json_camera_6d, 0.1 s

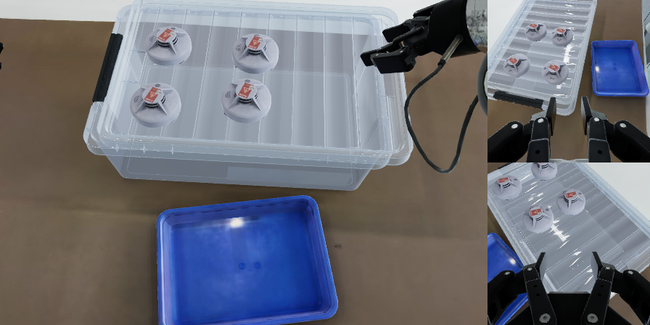R 206 -176 707, -52 -2 86, 65 -66 38, 61. L -350 -147 640, 74 18 65, 16 89 -43, 32. Camera 910, -1 -50 -87
{"right": {"position": [0.206, -0.176, 0.707], "rotation": [-0.561, -0.750, -0.351, 0.648, -0.661, 0.378], "gripper": 0.061}, "left": {"position": [-0.350, -0.147, 0.640], "rotation": [0.652, -0.423, -0.630, 0.159, 0.888, -0.432], "gripper": 0.032}}

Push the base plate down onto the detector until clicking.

{"right": {"position": [0.207, -0.175, 0.706], "rotation": [-0.563, -0.747, -0.355, 0.645, -0.665, 0.377], "gripper": 0.060}, "left": {"position": [-0.350, -0.147, 0.640], "rotation": [0.652, -0.423, -0.630, 0.158, 0.888, -0.432], "gripper": 0.032}}
